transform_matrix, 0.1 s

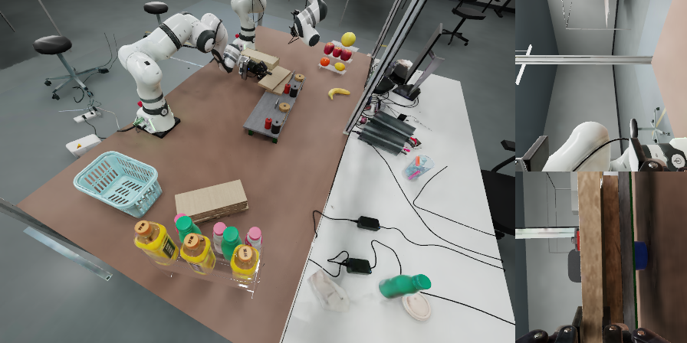R 367 153 108, 99 -7 -8, -8 0 -100, 18. L 362 456 352, -68 73 -5, 3 -3 -100, 74. Camera 857 -1146 874, -21 55 -81, 89 44 7
right matrix: -0.070 -0.081 0.994 0.367 -0.998 0.002 -0.070 0.153 0.003 -0.997 -0.081 0.108; gripper: 0.018
left matrix: 0.733 0.033 -0.679 0.362 0.680 -0.032 0.733 0.456 0.003 -0.999 -0.046 0.352; gripper: 0.074

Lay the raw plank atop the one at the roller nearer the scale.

right matrix: -0.065 -0.075 0.995 0.368 -0.998 0.003 -0.065 0.156 0.002 -0.997 -0.075 0.108; gripper: 0.000
left matrix: 0.733 0.033 -0.679 0.362 0.680 -0.032 0.732 0.456 0.003 -0.999 -0.046 0.352
